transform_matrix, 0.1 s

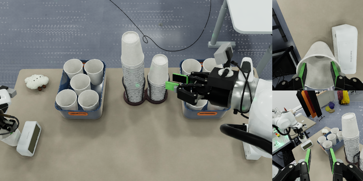R 427 -101 452, 44 86 -26, 79 -51 -33, 44. L 443 527 109, 0 4 -100, -23 -97 -4, 56. Camera 0 -4 1058, 55 1 -83, 0 -100 -2
right matrix: 0.420 0.792 0.443 0.427 0.060 -0.512 0.857 -0.101 0.906 -0.333 -0.262 0.452; gripper: 0.044
left matrix: 0.974 -0.225 0.002 0.443 -0.225 -0.973 0.043 0.527 -0.008 -0.043 -0.999 0.109; gripper: 0.056

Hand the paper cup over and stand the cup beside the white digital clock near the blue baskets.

right matrix: 0.420 0.792 0.443 0.427 0.060 -0.512 0.857 -0.101 0.905 -0.334 -0.262 0.452
left matrix: 0.974 -0.225 0.004 0.444 -0.225 -0.973 0.044 0.528 -0.006 -0.044 -0.999 0.099; gripper: 0.057
